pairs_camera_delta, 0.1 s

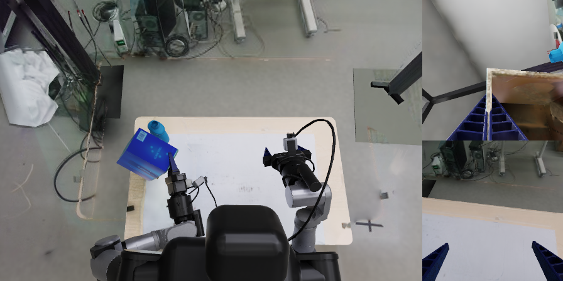R 260 24 1149, -12 -54 83, 99 -15 5, 103. L -152 53 1138, -17 -97 19, -38 24 89, 4. Camera 1389, -1 -35 -94

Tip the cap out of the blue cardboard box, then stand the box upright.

L: position x=-12 y=-14 z=-15 rotation rx=-3.0 ry=+8.9 rz=-3.7 grip=-4
